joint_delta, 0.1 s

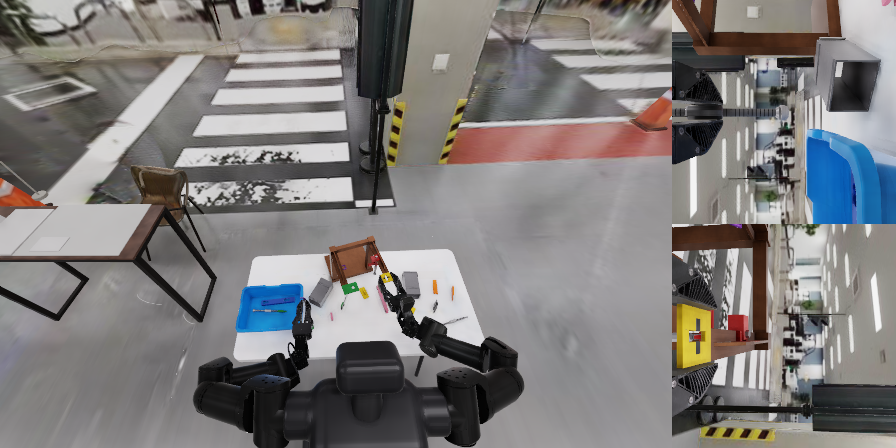R joints -35 -55 79 -102 -46 -29 -39, 542 -161 265, 96 27 0, 27 -96 0, 48. L joints -32 60 -89 -110 -136 30 -65, 456 216 194, 99 1 -15, -1 100 1, 13. Camera -84 47 1376, 65 1 -76, -2 -100 -3

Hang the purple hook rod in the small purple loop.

R501503501495505505488457 L500500500500500500500487
